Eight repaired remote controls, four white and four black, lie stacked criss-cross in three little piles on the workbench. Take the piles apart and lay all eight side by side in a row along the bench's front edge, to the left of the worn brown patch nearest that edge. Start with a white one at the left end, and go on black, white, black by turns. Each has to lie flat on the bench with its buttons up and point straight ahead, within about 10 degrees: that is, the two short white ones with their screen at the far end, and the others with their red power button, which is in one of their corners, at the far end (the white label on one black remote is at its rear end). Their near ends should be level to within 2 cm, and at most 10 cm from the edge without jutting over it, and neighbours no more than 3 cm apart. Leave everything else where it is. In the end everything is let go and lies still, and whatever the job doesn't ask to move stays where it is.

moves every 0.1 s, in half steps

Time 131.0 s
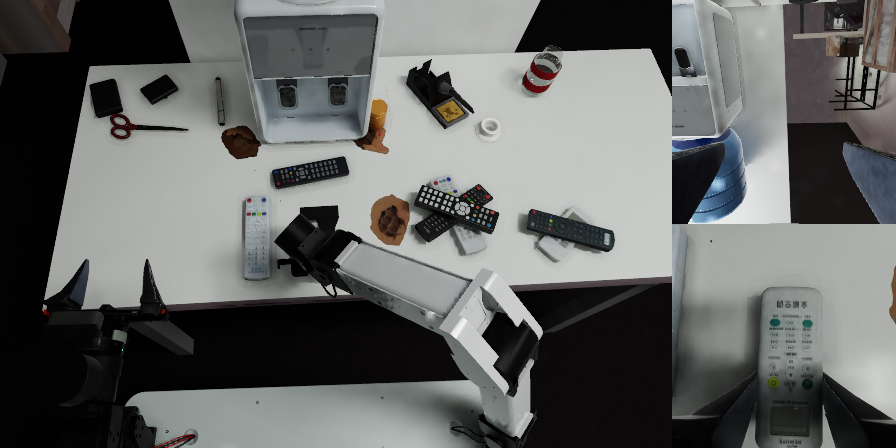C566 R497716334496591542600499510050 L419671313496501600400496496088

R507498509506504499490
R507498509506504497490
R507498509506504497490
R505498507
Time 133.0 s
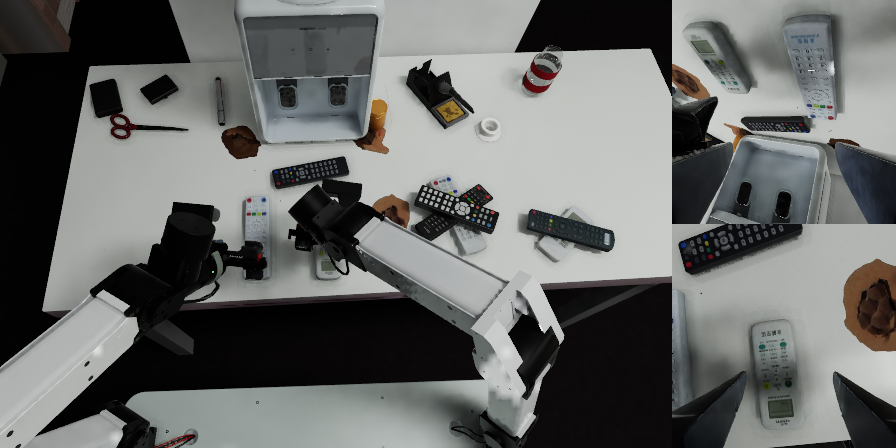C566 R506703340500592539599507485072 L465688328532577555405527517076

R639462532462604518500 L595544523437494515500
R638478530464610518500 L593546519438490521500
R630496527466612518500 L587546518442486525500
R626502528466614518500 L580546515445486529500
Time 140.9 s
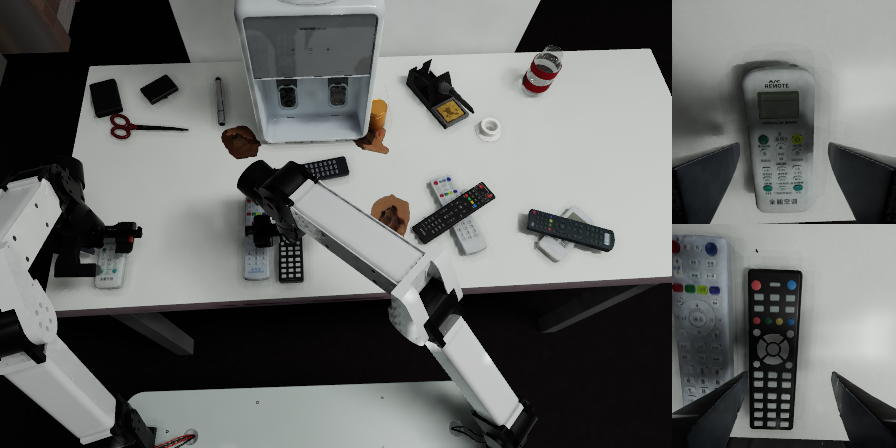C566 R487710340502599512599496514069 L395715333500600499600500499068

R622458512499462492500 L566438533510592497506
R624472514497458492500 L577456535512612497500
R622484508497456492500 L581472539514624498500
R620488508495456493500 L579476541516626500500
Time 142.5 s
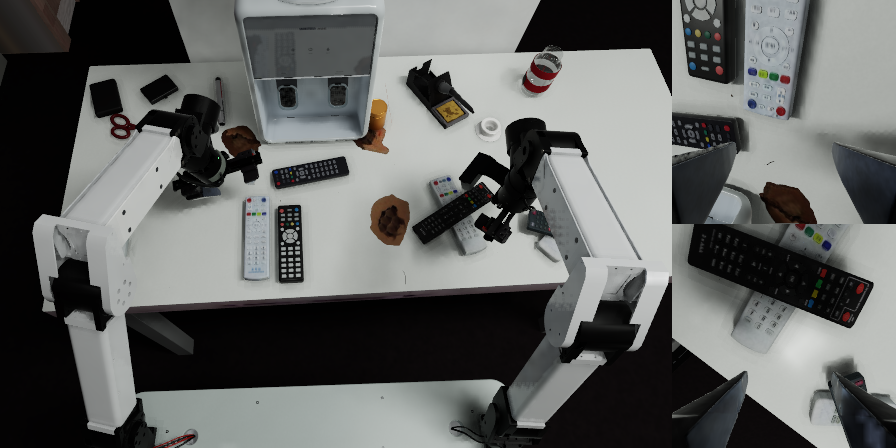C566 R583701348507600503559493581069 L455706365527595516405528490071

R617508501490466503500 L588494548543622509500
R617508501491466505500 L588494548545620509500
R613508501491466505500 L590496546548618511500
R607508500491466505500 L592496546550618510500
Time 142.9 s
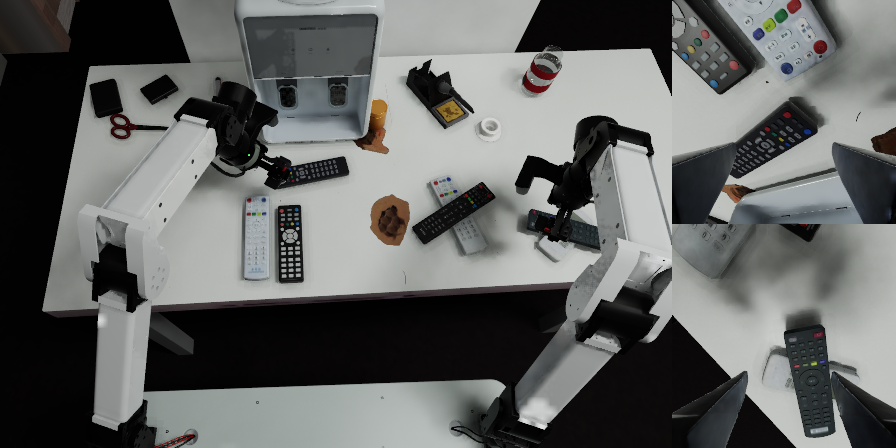C566 R607701350506600501544497590069 L471706374535592518423517562071

R588508498491468507500 L583494539547608509500
R572508498493472507500 L572494534543596507500
R544508497493478507500 L551494524533570506500
R526508497495484507500 L538496516523550503500
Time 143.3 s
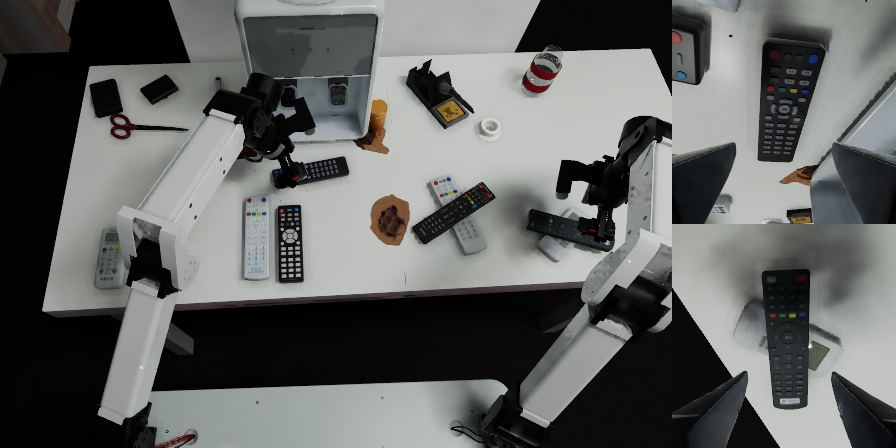C566 R621701351504600499531500595069 L483707380541590518466497594071

R506508495495490507500 L521494506512526501500
R495508494497494506500 L510494501506512499500
R493506495496498504500 L506492501504504498500
R493506495 L506488503504504498500
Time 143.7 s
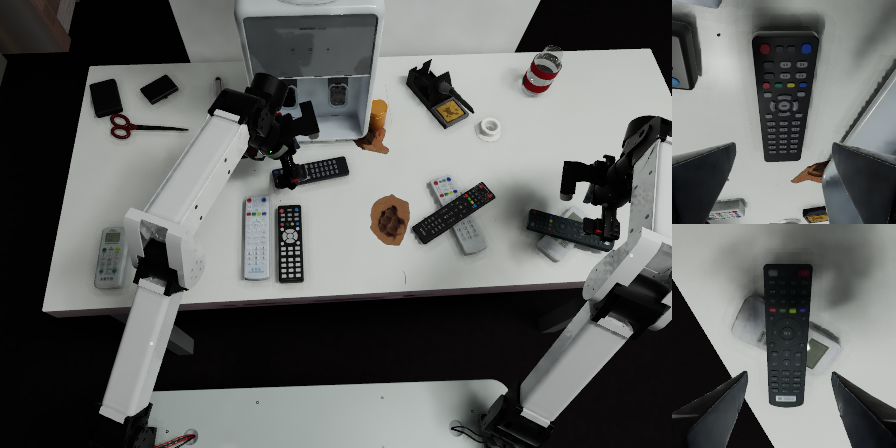C566 R622701351504600499527500596069 L484707380541590517473494596071

R493506495 L506490503
R493506495 L506490503
R494506497 L506496501
R496504498 L504496502
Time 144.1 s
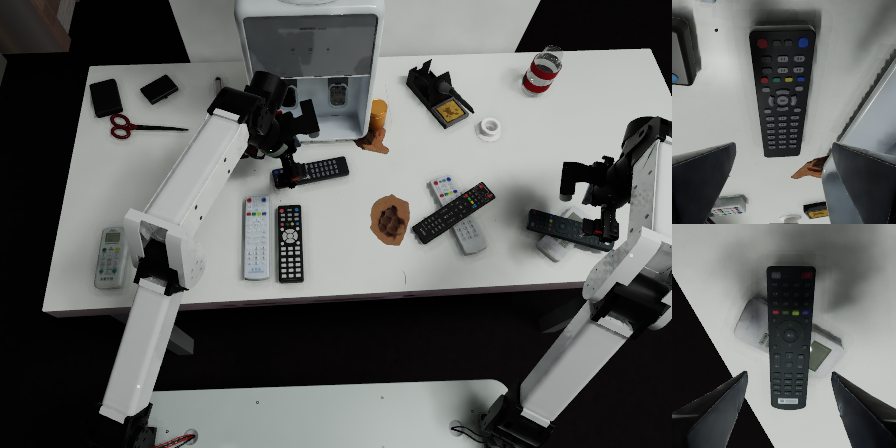C566 R621702350502600498527502596069 L485706380542589517474494596071

L504498502
hold
hold
hold
R500522500500500502500 L506522503
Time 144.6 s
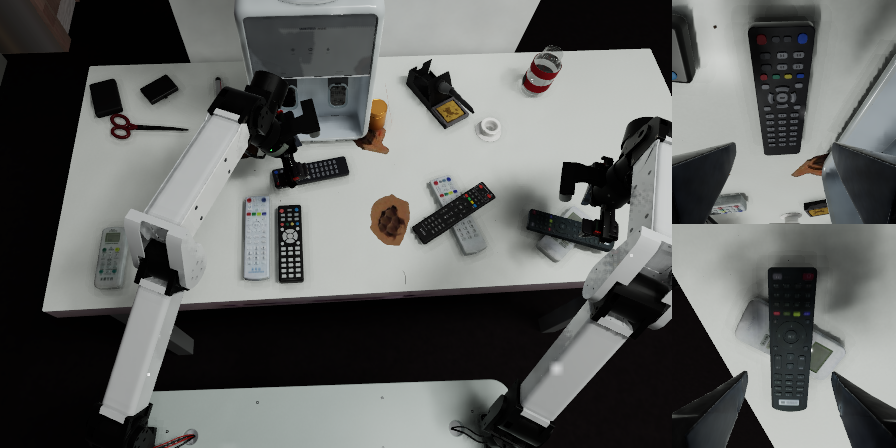C566 R621703350502600497527502596069 L485706381542589518474493596071

R500544500 L511544505498500500500
R502556504502500504500 L515562504
R505556506 L515566506
R505542506 L511548507
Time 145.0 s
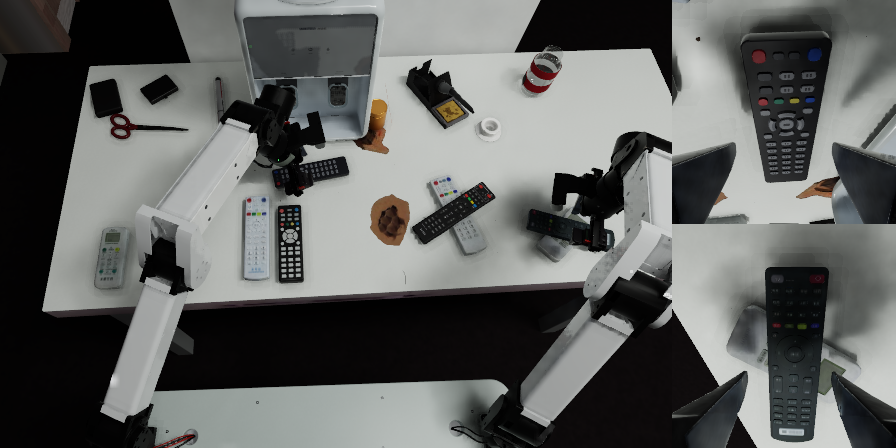C566 R621712349499600497528503596069 L488717381542589516475494597071

R505532506 L507534507
R503518506502500500487 L503520506500498500486
R502514504502500500487 L502514504500498502486
R502508502502500500460 L500510500498498502460
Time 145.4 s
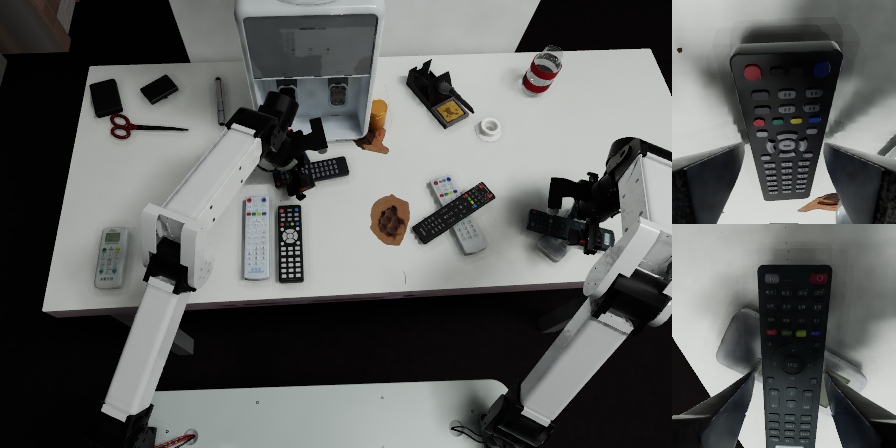C566 R621716350499600497528503596052 L489721382542589516476494597053

R502506502502500498460 L500504502500498502460
R502504500502500498460 L496504500500496502460
R502502500500500498460 L496504500500496502460
R502488500500500500460 L496494500500496500460
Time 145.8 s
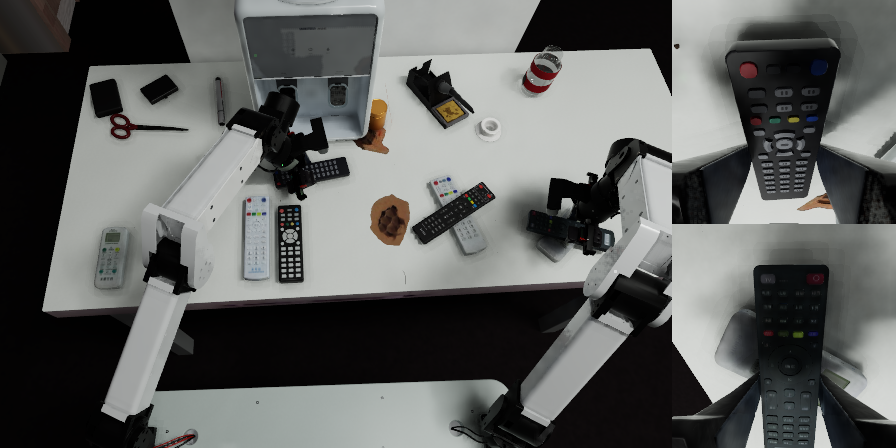C566 R621716350499600498528502596045 L489721382542589517475493597047

R502474500500500500460 L496486500
R466458498500514500490 L491468495502502504490
R427450494500528500490 L487450491507508505490
R378452492500542500490 L464440470512536515490
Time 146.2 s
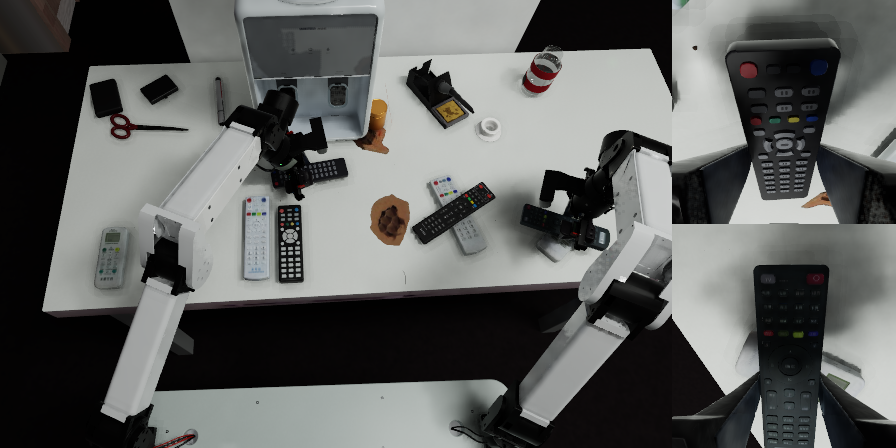C566 R612709350499600497536503593045 L488717380541590515480493598047

R354464493502552500490 L442438450515560524490
R348478489502558500490 L424456432514578531490
R348482491502558500490 L419472429510584531490
R350484495502558498490 L421482427505588528490
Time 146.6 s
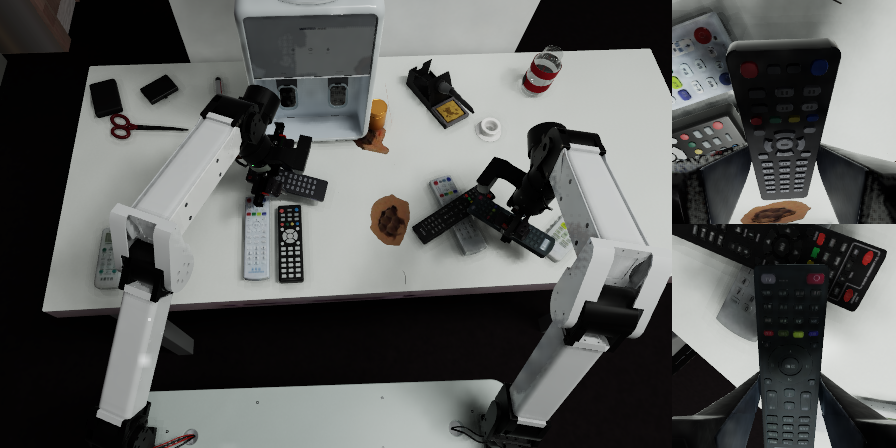C566 R583706347500600496562503578045 L476710368532595504527487595047

R348488493502558500490 L421484425503590524490
R348490491502558500490 L421486423498592516490
R350490491502558500490 L419486423495592513490
R350492491504560500490 L420490421491592507490
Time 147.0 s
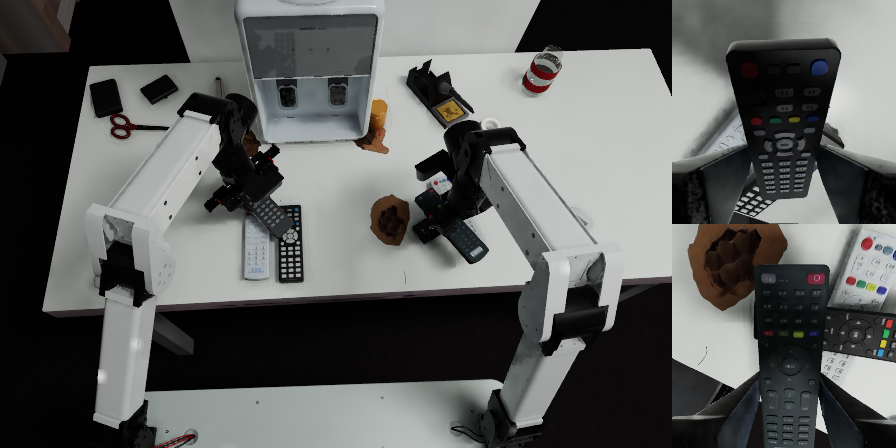C566 R554704346501600497583501555045 L462708355522597487574492566047

R348498493502560500490 L420494419488592503490
R350510491500560500490 L425502422484588498490
R352516493500562500490 L427510424479582494490
R377534494502556498490 L443524440475564495490
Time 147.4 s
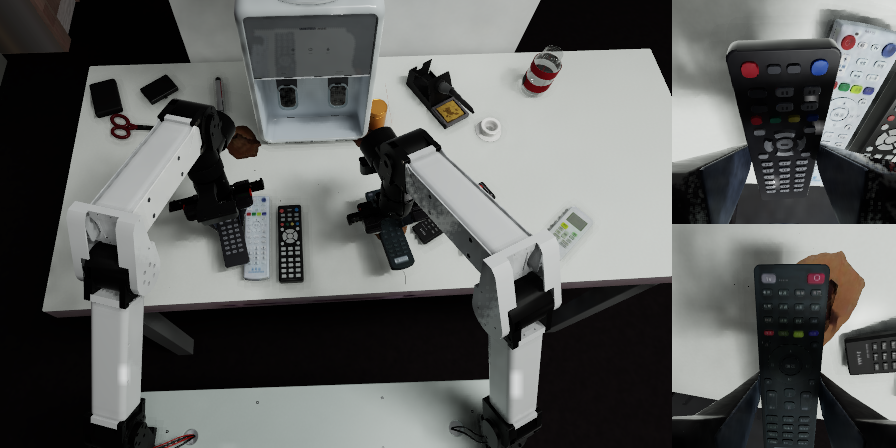C566 R525707344501600497597500526045 L450710343514594468597493523047

R399546496502550498490 L456532453475548495490
R446548502502532498490 L476534469480526498490
R477542509504518500490 L485530478484512502490
R497522512506508501490 L490512485490504503490
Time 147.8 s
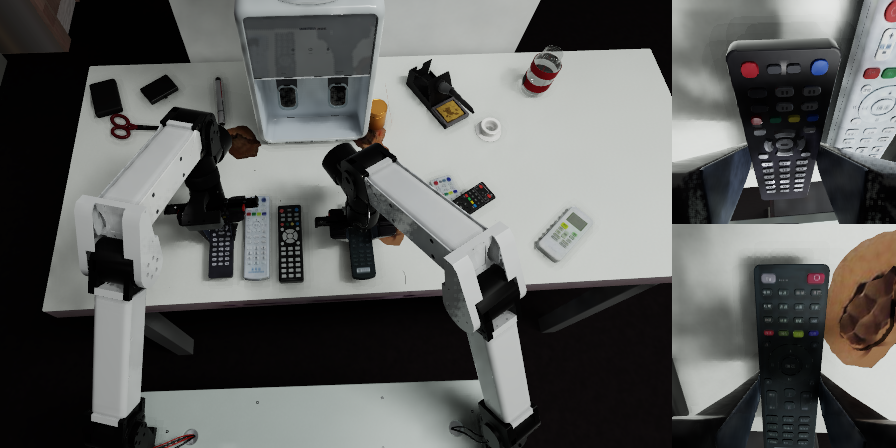C566 R514715342502600495600499509045 L447716340511590458599491508047

R501508510504504502490 L490502487492502503490
R501500510 L491496489494500505490
R503498508 L491496489494500505490
R501498508 L490496487494500505490
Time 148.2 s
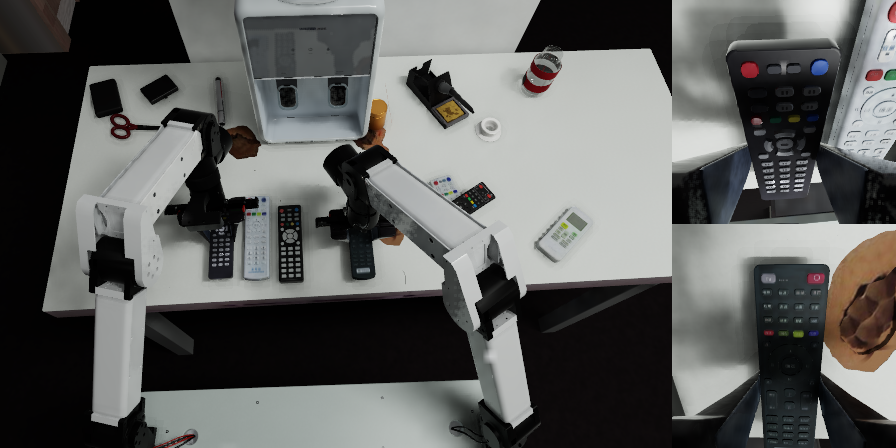C566 R515716343501600496600499508045 L446717339511590458599491507047

R501498508 L490496487494500505490
R501498506 L493496489494500503490
R500498504 L495496494
L498498496
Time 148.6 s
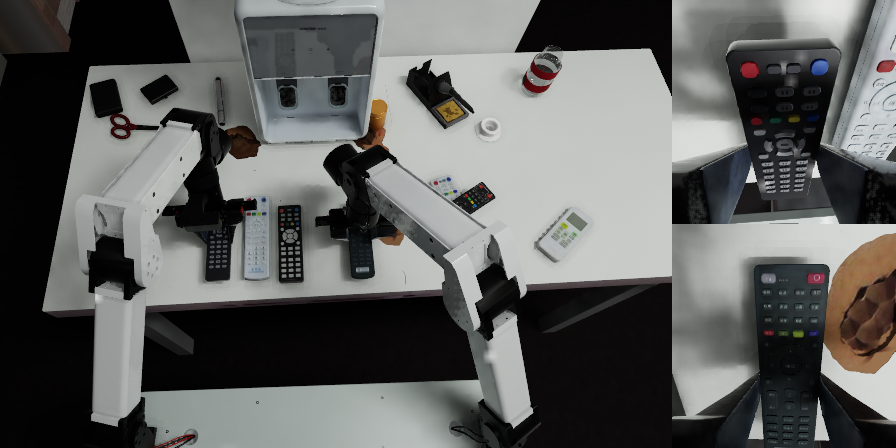C566 R514716343501600496600499508045 L446716338510589456599493507047

hold
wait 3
R500506502502500500490 L500510500496500500490
R500514502504500502490 L500518500494500501490
R500518502 L500522498494500501490
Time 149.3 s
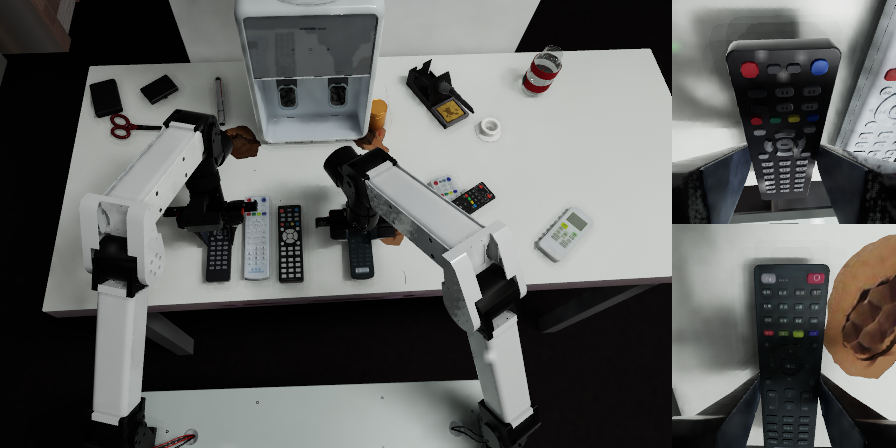C566 R514718343500600497600500508045 L445718338509588453600494508047

R500516502 L500518498
R500508502 L500510500
R502506500 L500508502
R502504500500500500514 L500508504500500500514
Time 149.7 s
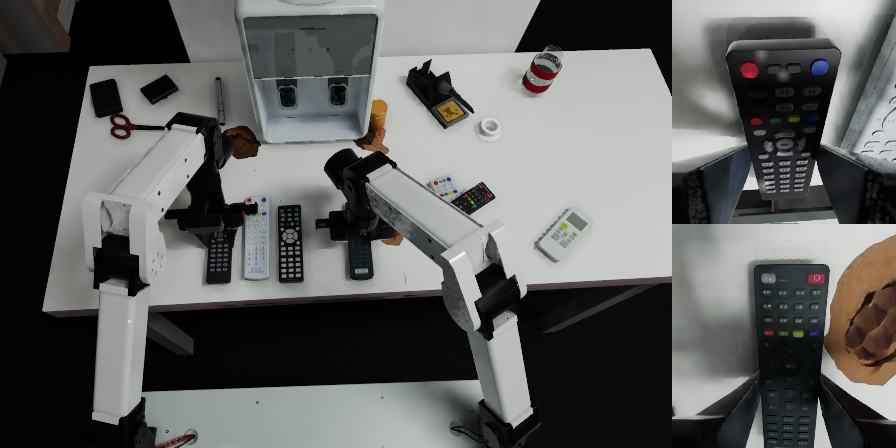C566 R514720344500600499600500508045 L445720338509588453600494508047

R502504500500500500512 L500506502500500500512
R502492498500500500510 L500490502504500500510
R502480498 L500474502508500499500
R516454498500502498524 L521446506518480512514
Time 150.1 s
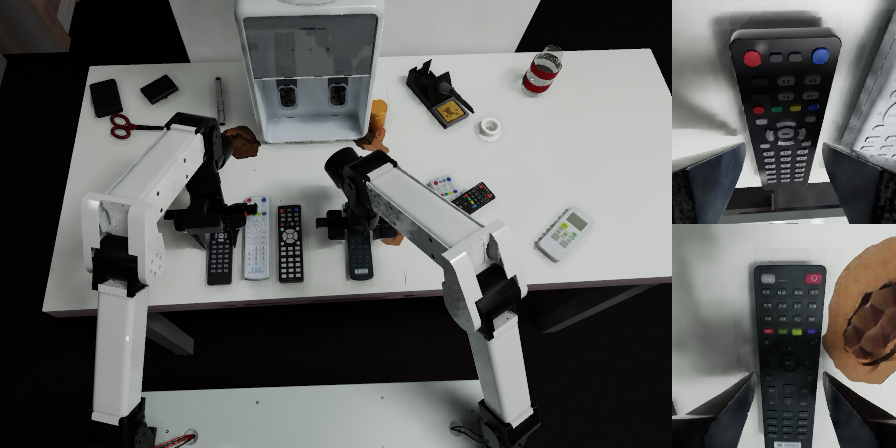C566 R514718344500600499600500507060 L445718337509588454599495509060

R530430499500506500524 L541426509525458525514
R577432501500514498515 L572436510527428541508
R615444503498522498500 L586458510526404547500
R639468504498526498500 L590480510527388545500
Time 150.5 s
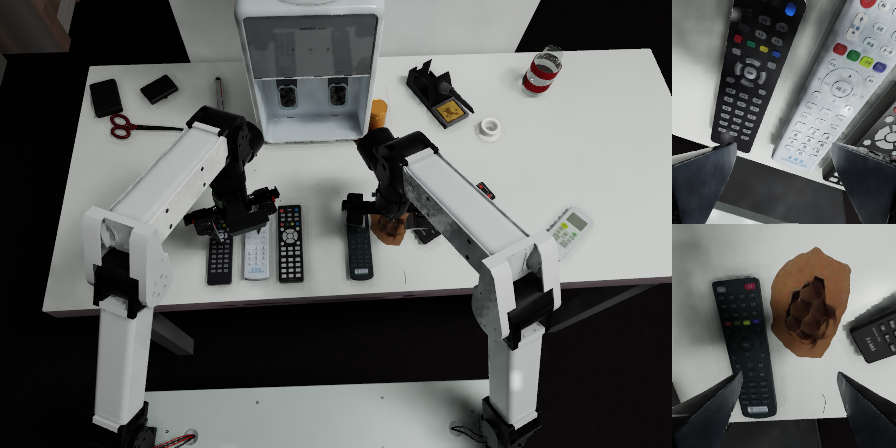C566 R529706346499600500600501495079 L458708338501595470586515549070

R641482504498528498500 L588484512529382541500
R637492502498528498500 L588488516532380535500
R636496506498530498500 L588492516533378528500
R638502506498530498500 L588500514532376518500
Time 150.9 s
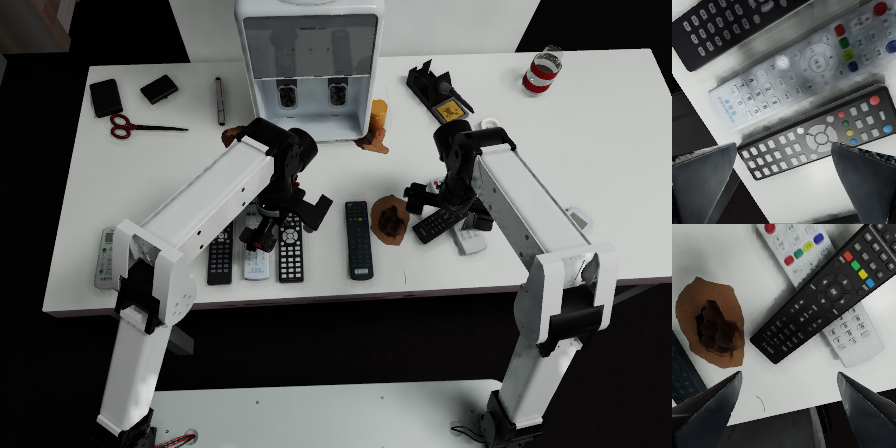C566 R556704347499600498596500474079 L475705338493599487530515594070

R638504506500530498500 L588504514534374512500
R638506506500532500500 L588502516535374506500
R636506506500532500500 L588502516536376500500
R636506506498530500500 L588500514535376492500
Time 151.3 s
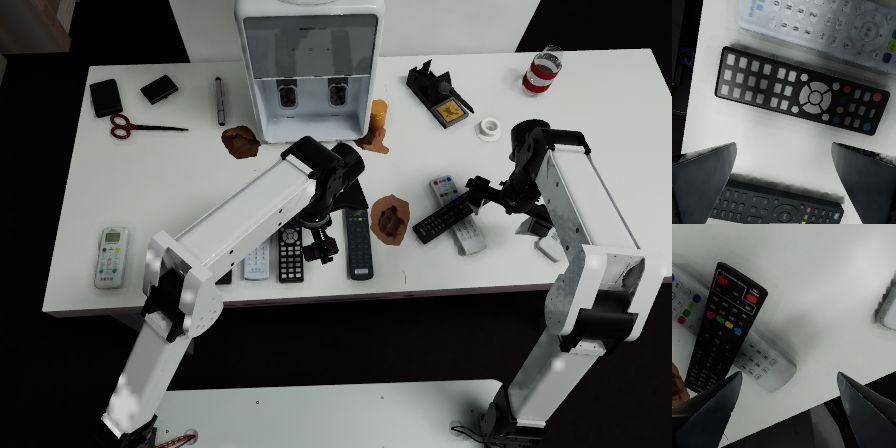C566 R583704349499600499588500452079 L491706339491600501457495590070

R634508509498528500500 L586500516537376488500
R631510505496528500500 L586500516534376480500
R629510503496526500500 L586500516533378476500
R611510501496520500500 L578498517529390472500
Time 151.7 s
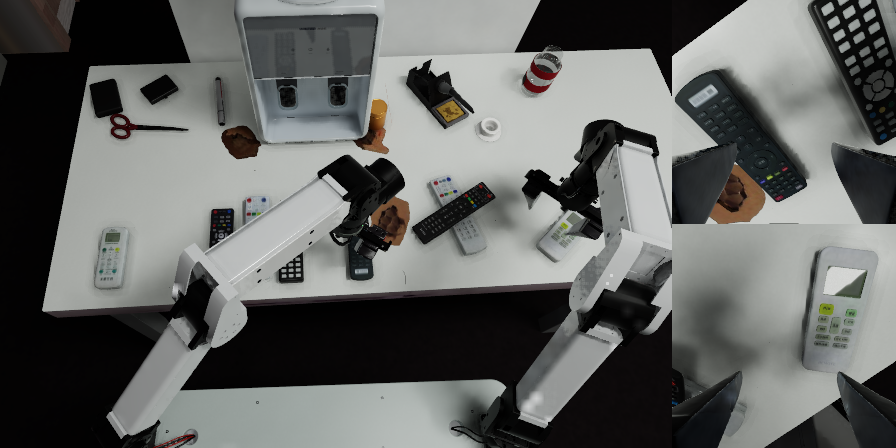C566 R609705351499600500576500435079 L506706340494599515408488538070

R595508499496516500500 L568498516527400473500
R562506499496510502500 L548498515520426478500
R540506497496506502500 L536496514516448484500
R516506496 L520496514511472491500
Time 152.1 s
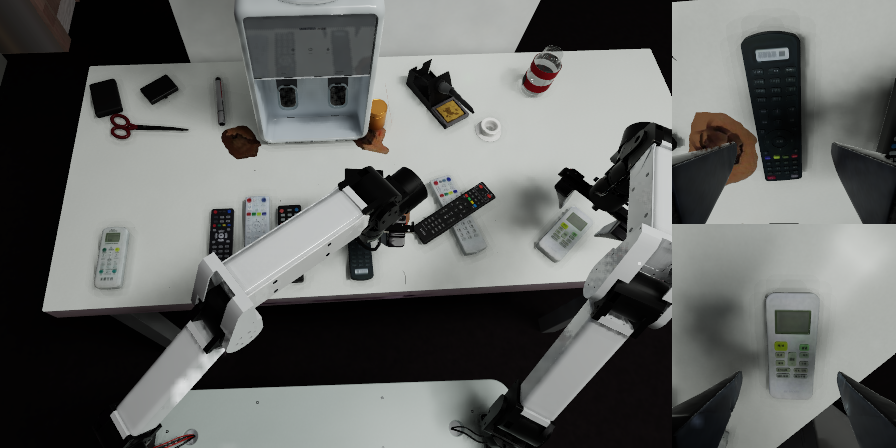C566 R621706351499600499570500429079 L514707340495597523400496497070

R502506498 L509496511507488495500
R496504498 L505498509506496497500
R496504498 L505498509506498497500
R496504496 L505496511506498497500
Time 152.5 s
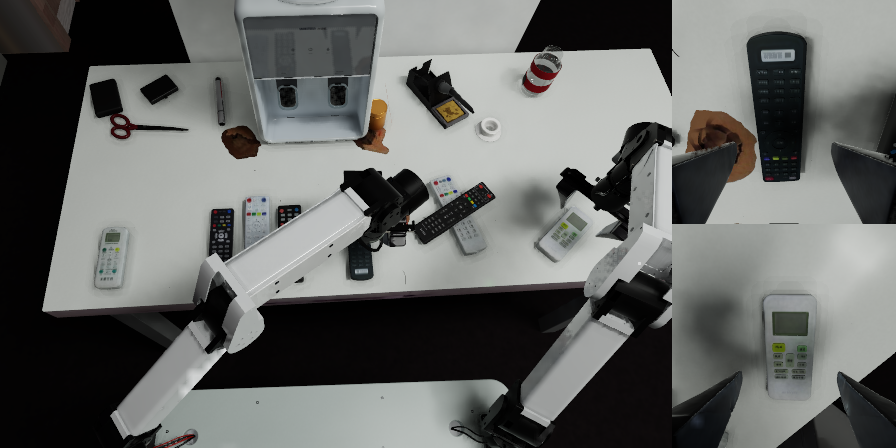C566 R621706351499600499570500429079 L514707340495597523400496494070

R496506496 L507494511508498497500
R496504498 L505494509506498497500
R498504498 L503496506
L502496502
